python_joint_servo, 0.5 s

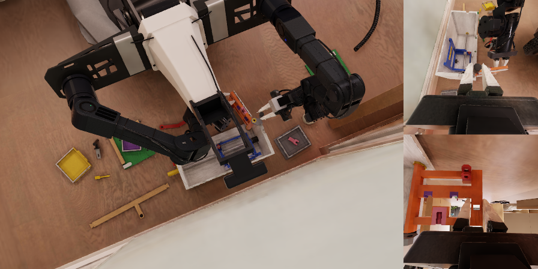R joints 55 148 -70 -54 -4 106, 59 138 113, -12 70 -71, -99 -16 0, 24. L joints 1 87 -15 -46 -57 86, 188 188 267, -2 -83 -55, -100 3 0, 16. Camera 328 -115 1494, -13 6 -99, 42 91 0
right.servo_j([0.966, 2.586, -1.214, -0.951, -0.062, 1.854])
right.gripper.move(0.024)
left.servo_j([0.011, 1.516, -0.266, -0.811, -0.993, 1.506])
left.gripper.move(0.016)

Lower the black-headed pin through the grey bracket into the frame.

right.gripper.move(0.010)
left.servo_j([-0.016, 1.581, -0.295, -0.853, -1.023, 1.505])
left.gripper.move(0.000)
